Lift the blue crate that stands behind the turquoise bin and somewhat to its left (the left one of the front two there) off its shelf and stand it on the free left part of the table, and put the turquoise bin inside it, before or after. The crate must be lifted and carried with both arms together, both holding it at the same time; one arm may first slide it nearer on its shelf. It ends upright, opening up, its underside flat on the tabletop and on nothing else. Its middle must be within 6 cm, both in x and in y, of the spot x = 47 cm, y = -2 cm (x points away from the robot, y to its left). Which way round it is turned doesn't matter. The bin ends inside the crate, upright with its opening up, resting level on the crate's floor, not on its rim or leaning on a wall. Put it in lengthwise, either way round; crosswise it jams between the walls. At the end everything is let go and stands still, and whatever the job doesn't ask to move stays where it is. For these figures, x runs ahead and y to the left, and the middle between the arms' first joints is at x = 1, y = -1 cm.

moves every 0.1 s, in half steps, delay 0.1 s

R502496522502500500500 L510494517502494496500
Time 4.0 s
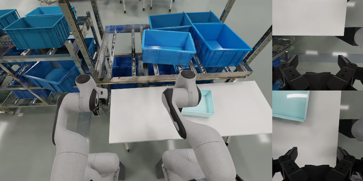C557 R555722359501600498505498400085e560652240 L428720357499600502505502400085e435656235

R505492545504502500500 L523488534505486492500
R509488571506502501495 L536482556509478489500
R513488592506504501495 L549482571510474485500
R515488604506504501500 L556482582510472483500
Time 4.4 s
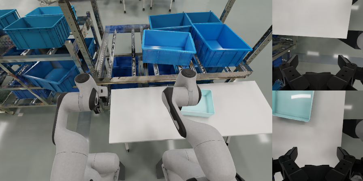C557 R556720364500600503505503400082e560651242 L430717360501600506512506401085e435655236

R516496582 L544490565503480486500
R516496584502502500500 L543492567503478486494
R517494588502502500500 L545488571506476484494
R518490598504502500500 L552484580508472483495
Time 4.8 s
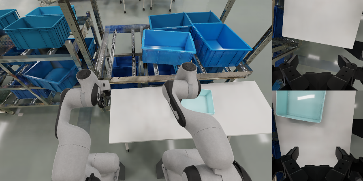C557 R557718376500600507503507400080e560647252 L436714369506599512523510403082e435653241

R514494576 L542488563505480486500
R516494582502502500494 L544488565503478486500
R515494588504502500494 L545486569506476484500
R518490598506502501494 L550484580508472483500
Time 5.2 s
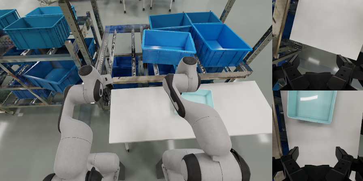C557 R558716387499599510502510401077e560644261 L441711378510598518534513407079e435651247

R514494578 L540490562505480486500
R514494582504500500500 L542490565506478484496
R515494588504500500500 L543488569506476483500
R516490598506502501500 L548484579508472483500
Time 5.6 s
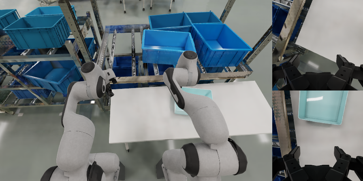C557 R560714398499599514500514401074e560643269 L447709387514596524545515412077e436649251

R514494578 L538488562505480486500
R514494584504500500493 L541488567506478484500
R513494590506500501493 L545488571506476483500
R514490600508502503493 L548484579508472481500
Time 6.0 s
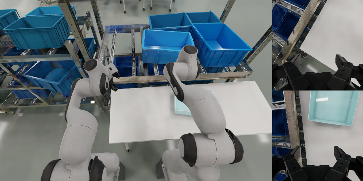C557 R561711410499598518499518402070e560643278 L452706396517594531556517419075e437648256

R512496580 L540490562505480486500
R514496584504502502500 L541490567506478484495
R511494590506500503500 L543488571506476483495
R512490602508502503500 L548484579508472481495
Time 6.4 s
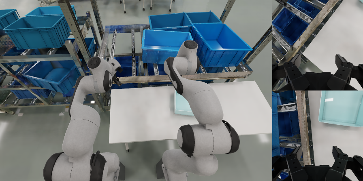C557 R563709421500598522498522402067e560643287 L458703404518591537566517427072e437647261

R508494581506500505500 L540490564506480484500
R509496585506500505494 L541488567506480484500
R509496591506502505494 L543486573508478483500
R512492602508502505494 L548482581510474481500
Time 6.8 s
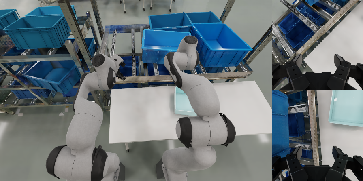C557 R565707432500597526497526403064e560645295 L463700413519588544575516435070e438647267

R508496581506500505500 L540490564506480484500
R507502587506500505500 L539492566505478486500
R507506593506500503500 L539488572508476485500
R507508605508500503500 L544484583510472485500
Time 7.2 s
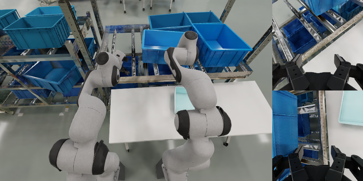C557 R566706443500596530495530405061e560647304 L469697422521584550583513445070e439646273

R505508585506500503500 L531490566505480490500
R505514589506500505500 L533492570505480490493
R505518593506500505500 L534488576507478491493
R505518605508502505500 L540484584511474487494
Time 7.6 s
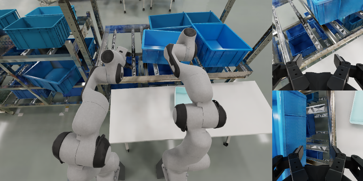C557 R566706454500594533495533406061e560651313 L474694430520580556589509455066e439647279

R505516585506500503500 L533490568507480491500
R505518587506500503500 L533492568507480489500
R503516585506502505500 L531492568507480491500
R504514583506502505500 L531488568507480491500
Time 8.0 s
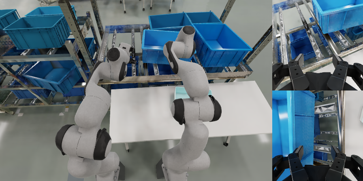C557 R567708465500593536494536407061e561656323 L479692439517577562594506466063e439647286

R504514579506502505500 L532490564507482491500
R503514569 L526492557507486491500
R500514556 L521496548505488492500
R499512546502502504500 L518498542505490494500
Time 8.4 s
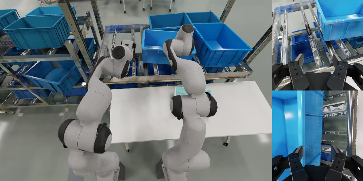C557 R568709475499592539494539408061e561662330 L483689445515574566597503475063e439649292

R498510536 L518500536505492494500
R499508530 L519500532505494494500
R499508528500502504500 L519500530502494496500
R501508526 L519502528502494496500
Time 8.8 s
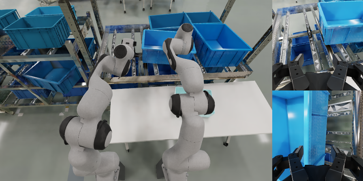C557 R568710479499591540494540409061e561666335 L484688449514572568598501479063e439649296

R499510526 L521500528502494496500
R500510520 L520504524
R498510516 L516506520
R499510510 L513506515
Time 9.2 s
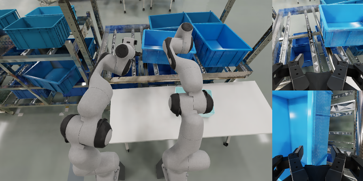C557 R568710482500591541494541409061e561668337 L485688451513571569598500481063e439650297

R497510506 L511506513
R498508504 L511506513
R498508504 L511506513
R498508504 L511508513
R498510504 L511508511
R498510504 L511508511
R498510504 L511508511
R498510504 L511508511
R498510504 L511508511
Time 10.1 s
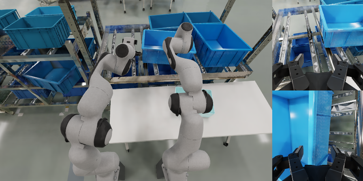C557 R568710482499591541494541409061e562669338 L485688451513571569598500482063e439650298

R500508504 L509506511
R502506504 L507504509
R502502504 L503502506
L500498504
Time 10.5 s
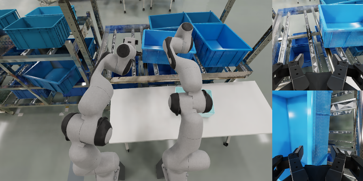C557 R568711483498592540493540409061e562670339 L487689452513571569598500482063e439651300

hold
hold
hold
hold
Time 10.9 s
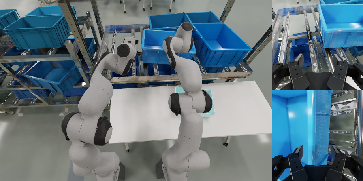C557 R568711483498592540492540409061e562671339 L487688453513571569598500482063e439651300

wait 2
R505508513502502500500
R509514527502504498500
R512528539
R513542550502504498500
R509554549
R505560545
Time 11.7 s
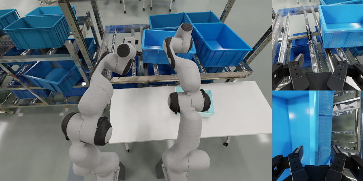C557 R569715487499592540490540409061e562676343 L487688453513571569598500482063e439651300

R504550537
R503536528
R504514521504500498460
R503500514504500498460
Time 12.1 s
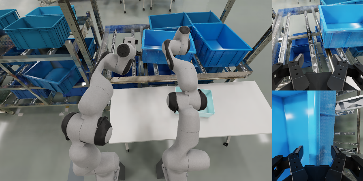C557 R569724492499592539490539408060e562683348 L487688453513571569598500482063e439651300

R503492510504500498460
R503490508504500498460
R503494506502500498472
R504498502502500498480
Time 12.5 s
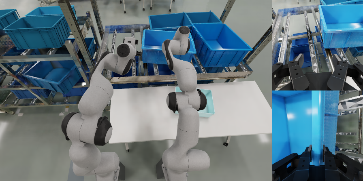C557 R569724493499592540490540409019e562684349 L487688453513571569598500482063e439651300

R504496504502500498482
R503488510506500499484
R503482512508500497486
R503476514508500497487
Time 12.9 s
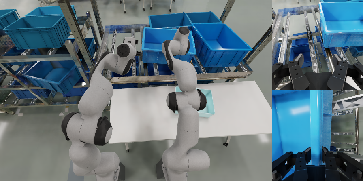C557 R569727491499593537490537408013e562685349 L487688453513571569598500482063e439651300

R503476514508500497487
R503476514508500497487
R503476514508500497490
R503476514508500497490
R503476512508500497490
R503478512508500497490
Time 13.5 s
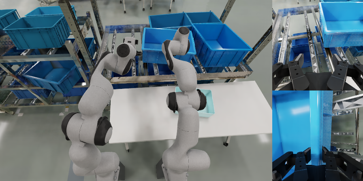C557 R569727492499593537490537408013e562685349 L487688453513571569598500482063e439651300

R500478500506498499490 L501506508498498502500
R493480487502498498490 L504510517498496502500
R483488452492494499490 L508524539494492503500
R472490423482490500500 L514536560490488503500
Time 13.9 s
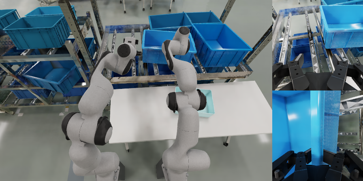C557 R570725494499591541490541409001e562685349 L486689454511571570599501483063e439651302

R461494393476488502500 L520546578486486503500
R453496373470484501500 L523550591484484502500
R457498385472484501500 L521538574488488501500
R458500379472482501500 L519534574490488503500
